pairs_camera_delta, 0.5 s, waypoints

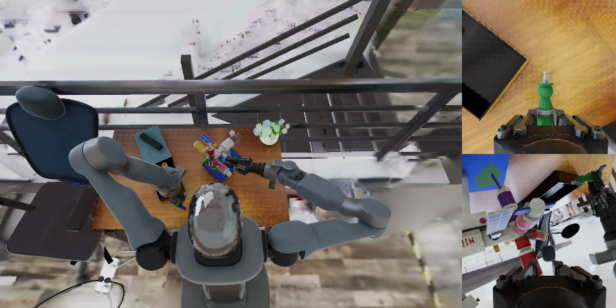R -22 38 1259, -93 -18 33, -37 60 -71, 22. L -255 241 1347, 0 49 87, 89 39 -22, 24. Camera 1370, 0 -48 -88

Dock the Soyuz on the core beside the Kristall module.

R: position x=+0 y=+0 z=+0 grip=+1 | L: position x=+56 y=-122 z=-24 rotation rx=+1.9 ry=+8.8 rz=+14.1 grip=-24
